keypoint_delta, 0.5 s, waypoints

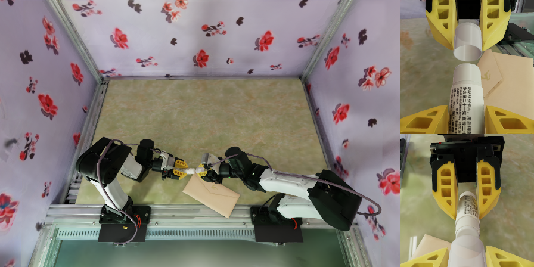R -3 833 313, -88 45 17, 18 -1 98, 24. L -72 866 326, 98 14 -16, -17 2 -99, 24. Camera 937, -1 86 50, 100 1 0

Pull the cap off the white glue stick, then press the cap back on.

R496503501507502523498503476 L502499500505500524496501476
